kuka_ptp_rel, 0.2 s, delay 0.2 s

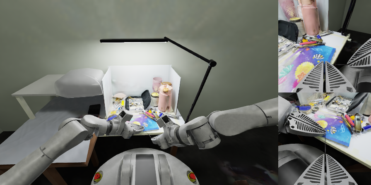R joints 24 -63 -132 -140 97 -13 -43, 286 -54 14, 50 35 -79, 57 -82 -1, 2. L joints 68 43 20 -124 -27 46 -25, 357 10 25, 48 -67 -57, -82 -58 0, 3. Base. Camera -127 24 567, 86 1 -51, 0 -100 -1

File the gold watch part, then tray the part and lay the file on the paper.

R: PTP_REL {A1 -0.01, A2 1.44, A3 0.58, A4 1.02, A5 0.96, A6 0.00, A7 -0.25}
R: GRIP(0.0)
L: GRIP(0.0)
